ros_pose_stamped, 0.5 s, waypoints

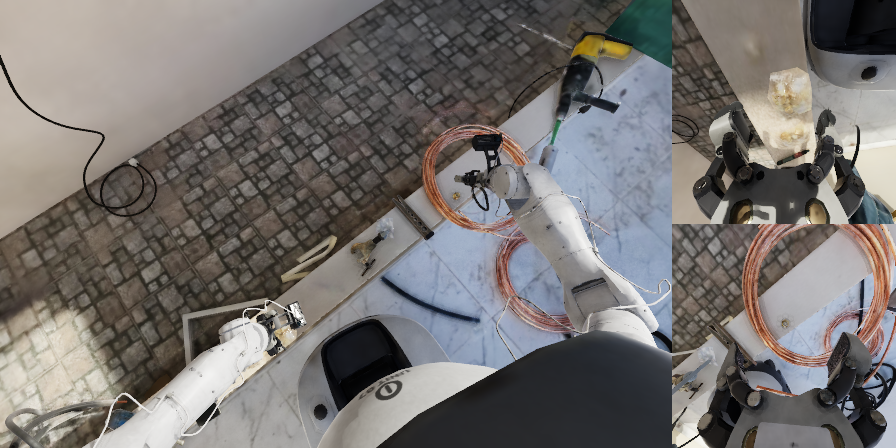R 416 -549 170, 43 -18 -88, -39 -92 0, 119. L 279 196 64, 0 -18 -98, -100 3 -1, 93. Camera 229 21 1099, 25 -13 -96, -45 -90 0
right_pose: {position: {x: 0.4157, y: -0.5485, z: 0.1703}, orientation: {x: 0.951, y: -0.191, z: 0.237, w: 0.048}}
right_gripper: {position: 0.1195}
left_pose: {position: {x: 0.2790, y: 0.1960, z: 0.0643}, orientation: {x: 0.693, y: -0.716, z: 0.065, w: 0.063}}
left_gripper: {position: 0.0931}

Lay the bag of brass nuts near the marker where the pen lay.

right_pose: {position: {x: 0.4157, y: -0.5485, z: 0.1701}, orientation: {x: 0.951, y: -0.190, z: 0.238, w: 0.049}}
right_gripper: {position: 0.1202}
left_pose: {position: {x: 0.2736, y: 0.1987, z: 0.0198}, orientation: {x: 0.690, y: -0.718, z: 0.063, w: 0.064}}
left_gripper: {position: 0.0943}
